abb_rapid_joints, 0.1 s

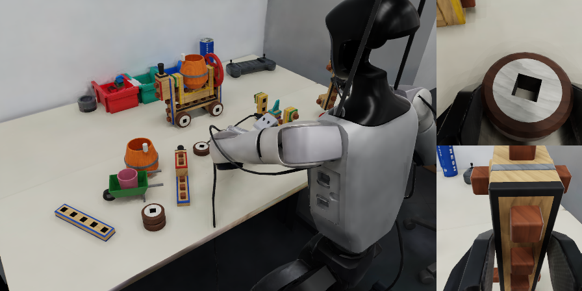R joints 7 -33 -35 -37 46 40 -11, 299 -336 160, 96 -26 -12, -26 -96 -1, 31. L joints -69 26 -86 34 -53 -8 -43, 282 -79 10, -11 -86 -50, -99 13 0, 51. Camera -325 574 625, 67 -49 -57, -59 -81 0
T_ROB_R: MoveAbsJ [6.6,-32.9,-35.3,-36.8,46.2,39.9,-10.8], vmax, fine, tool0;
T_ROB_R: g_MoveTo 31.0;
T_ROB_L: MoveAbsJ [-69.4,26.2,-85.6,34.0,-52.7,-7.9,-42.8], vmax, fine, tool0;
T_ROB_L: g_MoveTo 51.4;

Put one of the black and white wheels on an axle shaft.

T_ROB_R: g_MoveTo 0.0;
T_ROB_L: MoveAbsJ [-69.1,26.0,-85.9,34.2,-52.6,-8.0,-43.1], vmax, fine, tool0;
T_ROB_L: g_MoveTo 10.3;
